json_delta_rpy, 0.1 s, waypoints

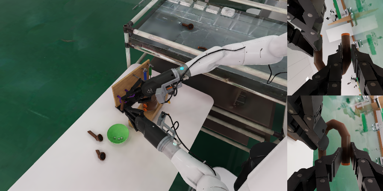R 519 166 261, 48 83 -29, 46 5 89, 12. L 508 187 223, 99 -11 -9, -5 27 -96, 12. Camera 135 486 928, 40 -46 -79, -75 -66 0

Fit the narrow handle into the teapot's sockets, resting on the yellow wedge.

{"right": {"grip": 0.10}, "left": {"position": {"x": 0.1, "y": -0.3, "z": -0.8}, "rotation": {"roll": -0.2, "pitch": 0.1, "yaw": 0.1}, "grip": 0.10}}
